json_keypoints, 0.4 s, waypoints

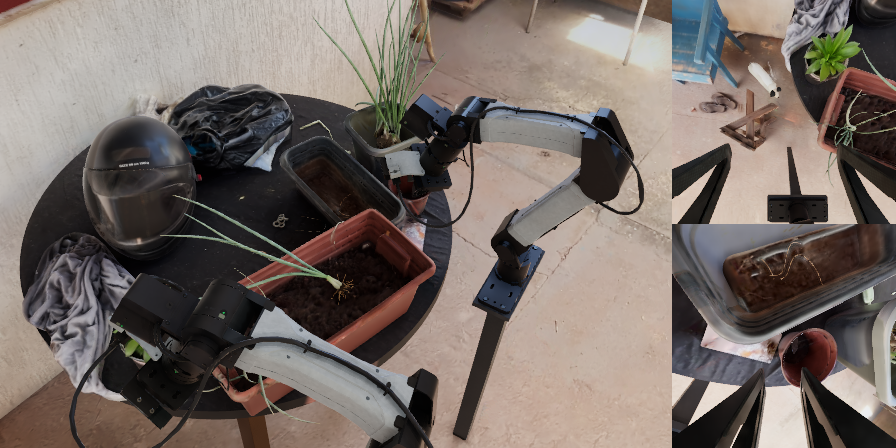R 245 -320 137, 38 -7 -92, 67 -67 32, 34. L 279 355 310, 47 1 -88, 0 -100 -1, 98. Camera -146 610 1090, 36 -57 -73, -85 -53 0
{"right": {"points": [199.7, -311.8, 247.3, 227.3, -301.6, 127.9, 263.6, -337.7, 145.5]}, "left": {"points": [222.3, 353.9, 415.9, 279.3, 295.6, 309.9, 279.2, 413.8, 310.7]}}

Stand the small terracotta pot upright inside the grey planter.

{"right": {"points": [225.1, -334.2, 199.2, 230.3, -330.0, 76.3, 268.4, -366.8, 88.7]}, "left": {"points": [222.4, 354.0, 416.0, 279.5, 295.7, 310.0, 279.4, 413.9, 310.9]}}
